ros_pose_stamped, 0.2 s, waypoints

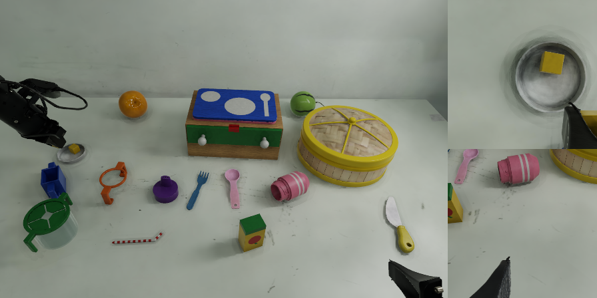R 185 -251 169, 80 20 -57, 23 -97 -1, 100. L 525 397 78, 34 -15 -93, -37 -93 1, 18. Camera 12 19 520, 74 -1 -67, -1 -100 1
right_pose: {position: {x: 0.1847, y: -0.2507, z: 0.1690}, orientation: {x: -0.880, y: -0.102, z: -0.459, w: 0.060}}
right_gripper: {position: 0.0996}
left_pose: {position: {x: 0.5251, y: 0.3967, z: 0.0777}, orientation: {x: 0.964, y: -0.184, z: 0.187, w: 0.042}}
left_gripper: {position: 0.0179}

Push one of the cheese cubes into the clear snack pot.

right_pose: {position: {x: 0.1845, y: -0.2507, z: 0.1689}, orientation: {x: -0.880, y: -0.102, z: -0.459, w: 0.060}}
left_pose: {position: {x: 0.4734, y: 0.3830, z: 0.1192}, orientation: {x: 0.977, y: -0.163, z: 0.136, w: 0.029}}
left_gripper: {position: 0.0160}
